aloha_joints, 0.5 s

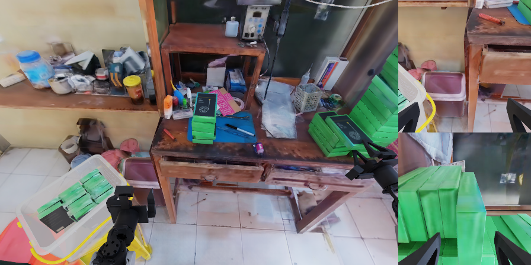R joints 15 -28 -21 101 56 20 5, 571 -501 112, 99 13 0, 0 -1 100, 56. L joints -30 4 3 -126 4 26 0, 453 249 26, 94 0 -34, 0 -100 0, 89. Torso joints -345. Base. Camera 158 58 629, 68 -1 -73, -1 -100 1
[-0.524, 0.066, 0.051, -2.205, 0.077, 0.454, -0.001, 0.99, 0.267, -0.497, -0.369, 1.761, 0.977, 0.344, 0.082, 0.63, -0.345, 0.000, 0.000, 0.000]

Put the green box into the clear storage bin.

[-0.524, 0.081, 0.045, -2.205, 0.090, 0.454, -0.014, 0.99, 0.202, -0.510, -0.332, 1.719, 0.987, 0.341, 0.087, 0.56, -0.345, 0.000, 0.000, 0.001]
